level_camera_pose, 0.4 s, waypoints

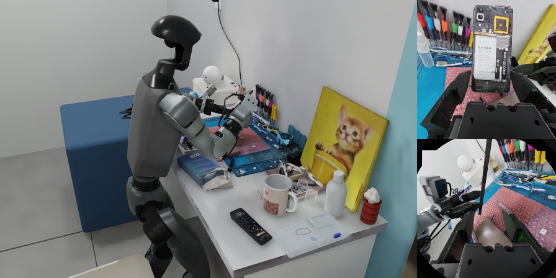R 102 623 1287, -9 39 92, 81 57 -17, 49. L 79 634 1359, 97 23 -6, 2 -35 -94, 71. Camera 739, 0 49 87, 100 0 0
R526656572491539592581557483049 L520658590597523494502465406071

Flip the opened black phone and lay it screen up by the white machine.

R528648581498535594572565477034 L520658590597523494502466406053
